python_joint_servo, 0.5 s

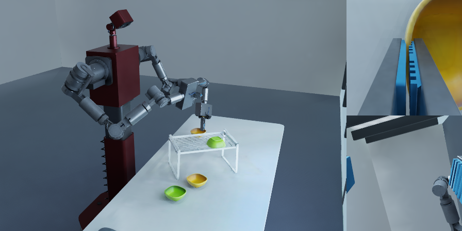R joints 141 -91 52 82 75 -38 -109, 484 34 445, 35 94 1, -24 10 -96, 71. L joints -104 -66 100 -88 -49 90 6, 402 397 67, 7 -39 -92, -28 -89 36, 2. Camera 949 -1678 939, -32 88 -34, 94 34 0
right.servo_j([2.456, -1.583, 0.907, 1.432, 1.308, -0.664, -1.905])
right.gripper.move(0.071)
left.servo_j([-1.814, -1.143, 1.749, -1.527, -0.850, 1.566, 0.102])
left.gripper.move(0.002)

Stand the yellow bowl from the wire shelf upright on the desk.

right.servo_j([2.530, -1.550, 0.662, 1.369, 1.044, -0.686, -2.161])
right.gripper.move(0.072)
left.servo_j([-1.814, -1.143, 1.749, -1.527, -0.850, 1.566, 0.103])
left.gripper.move(0.000)
